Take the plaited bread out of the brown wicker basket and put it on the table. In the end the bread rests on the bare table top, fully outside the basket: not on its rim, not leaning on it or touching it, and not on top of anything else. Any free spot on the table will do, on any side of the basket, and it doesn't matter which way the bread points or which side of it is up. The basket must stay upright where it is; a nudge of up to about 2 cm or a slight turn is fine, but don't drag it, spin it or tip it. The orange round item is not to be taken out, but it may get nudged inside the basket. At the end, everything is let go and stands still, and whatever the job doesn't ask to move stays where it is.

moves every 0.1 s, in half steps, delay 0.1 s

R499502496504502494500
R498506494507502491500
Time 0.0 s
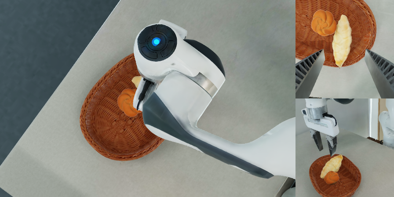C580 R507785314503600505540494591084e601708239

R499518492518506479500
R500528489524510468500
R503536490531512461500
R502538493532512459500
R501532502529512464500
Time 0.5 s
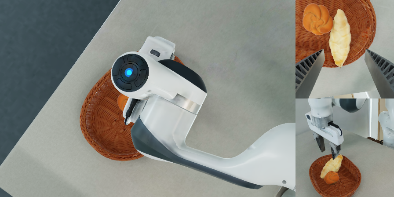C580 R507791310521596519541473587084e597709240

R501526508524512468500
R500516513517510477500
R501508515513508484500
R500500513507506491500
R502492510506504493500
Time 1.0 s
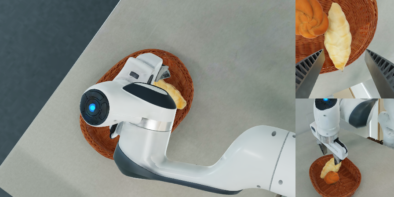C580 R507797310535590528540459582084e591712244

R503488508505502496500
R500486506
R501488504
R501488504
R501492504
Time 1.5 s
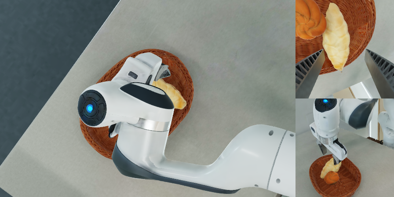C580 R508796311536589529540457581084e590712244

R499496503
hold
hold
hold
hold
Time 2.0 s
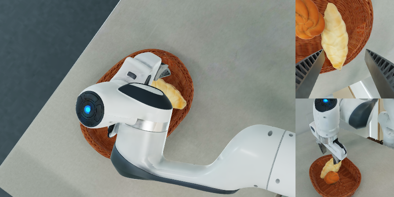C580 R508795311537588530540456580084e589712244

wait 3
R504510499
R507522495
R512546493
R516570490501498502500
R516584490
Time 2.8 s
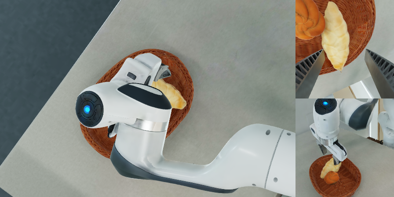C580 R508799311538588529540456581084e589713245

R516588492
R518578496
R517568500
R516552509
R518542515
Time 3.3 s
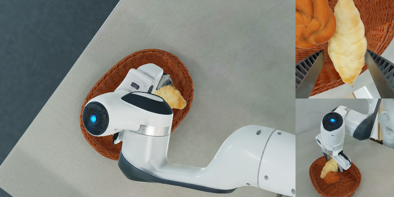C580 R510812309538588529539456581084e589713245

R517530517
R515522518
R511516513
R508512510
R507510508502500506494
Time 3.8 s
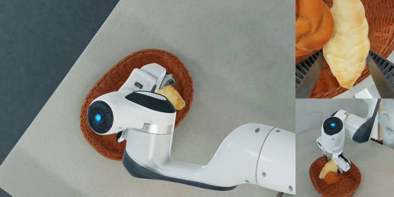C580 R512815310538588529539456581084e589713246

R507510508502500506494
R507508508502500506489
R509508507501500504489
R510506505501500502489
R510506503501500502489
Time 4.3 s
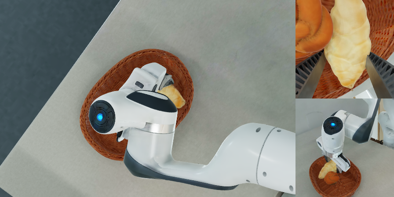C580 R511816311537588530540456580075e589713245

R509504501501500502489
R509504501500500500494
R508504499500500500494
R508504499499500498494
R508504499499500498504
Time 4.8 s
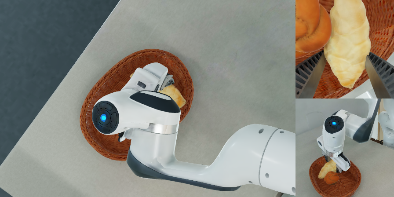C580 R512816311535588531540456580074e591712245

R508504499
R508504499
R508504499
R508504499
R508504499
R508504499
R508494499
R508486499
R508464499
R506442498
R506408498497500499500
R505380496496500499500
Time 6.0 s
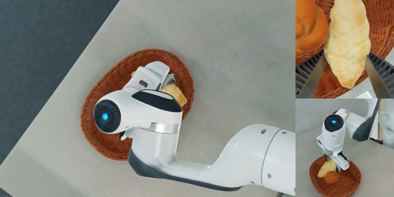C580 R513813312535588531541455579074e593711243

R514362516490498512500
R526358531483498523500
R554384566478498534500
R572412591478498538500
R580454607477496542500
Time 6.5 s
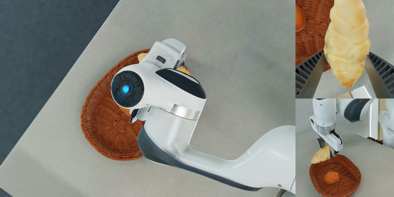C580 R520791323523594526548466581074e601708239

R581488611479494542500
R575518607479494542500
R569534601479492542500
R554554591481492541500
R543566582483492540500
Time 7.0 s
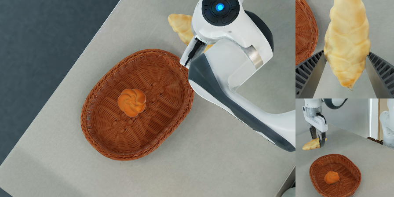C580 R539793345501599515554487583074e608707238

R521580565489492528500
R503590550494492517500
R483590530497492510500
R469584515496492508500
R467568508498494505500
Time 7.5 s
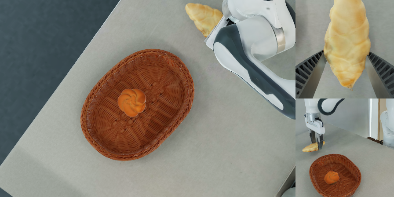C580 R549812357489599510554498584074e608708245

R468554505498494505500
R469536503498494505500
R467524502498494507500
R467510502498494507500
R467500502498494507500
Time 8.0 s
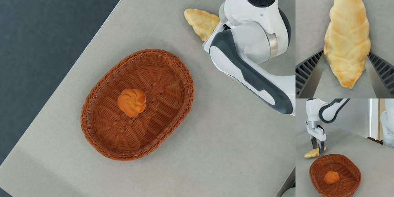C580 R549821357489599510554498584074e607709249

R468500501498494505500
R468500499498494505500
R468500499498494505500
R468500499498494505500
R470500500498494505500
R475500501
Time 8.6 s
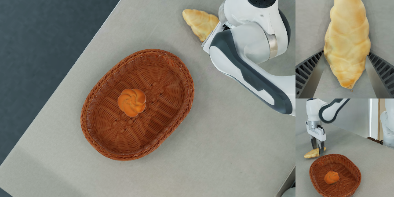C580 R547821357487599510553499585074e606709249

R484500504
R491500505
R497500503
hold
hold
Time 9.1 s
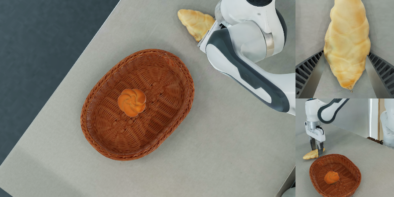C580 R544821357485598509552500585074e606709250

R504500499
R504498499
R504498499499500498514
R504498499499500498510
R504498499499500498506
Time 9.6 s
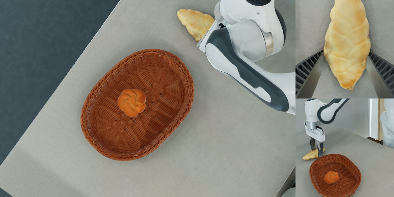C580 R544821357485599509552500585083e605709251

R504496499
R504494501
R504494501
R509494497
R514494493
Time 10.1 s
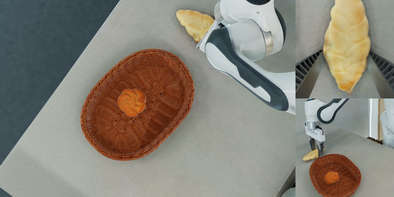C580 R544821357486599508552500585083e606709250

R526486484
R538476476
R546454468
R554436461
R551410460
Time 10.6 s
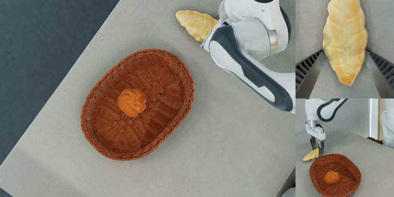C580 R548817356486599508552501585083e608708247

R549392461
R541388468
R533390475
R527414486
R521438492
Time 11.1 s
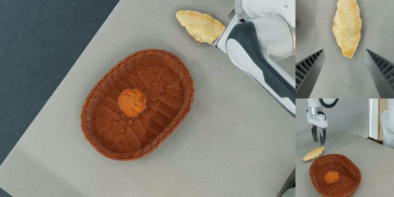C580 R553797351484598508552501585083e613706238

R518468498
R517488500
R518500502
R518502502
R513500502
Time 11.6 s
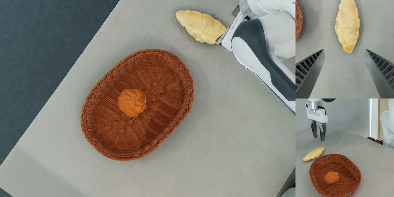C580 R554793351485599508552501586083e614706236

R506500500
hold
R498500494
R499500496
hold
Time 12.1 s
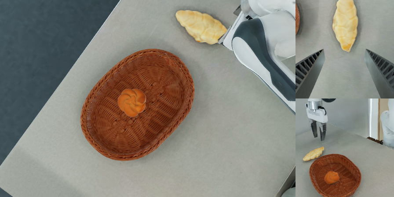C580 R555793351486599508551500586083e614706236

hold
hold
hold
hold
hold
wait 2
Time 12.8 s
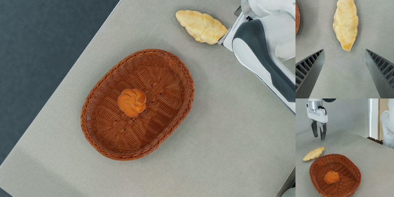C580 R555793351486599509552500585083e614706236

hold
hold
hold
hold
hold
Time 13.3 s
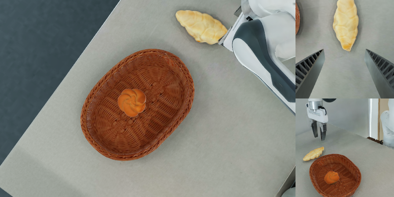C580 R556793351486599509552500585083e614706236

hold
hold
hold
hold
hold
